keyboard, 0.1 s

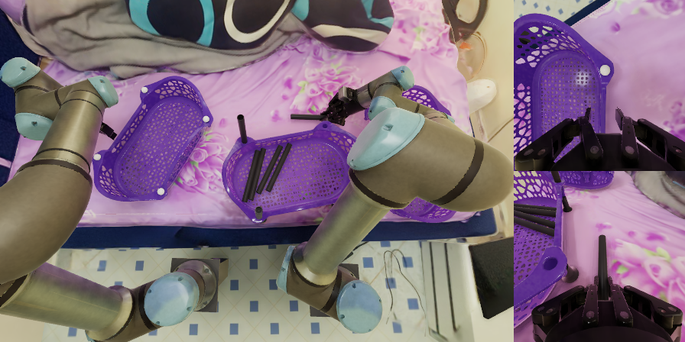R 255 914 472, -57 82 3, 4 0 100, 19. L -539 814 363, 11 99 -6, -89 13 45, 50. Camera 933, -1 96 26, 100 1 0

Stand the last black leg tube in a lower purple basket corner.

R> d2 r10 s1 x19 L> x1
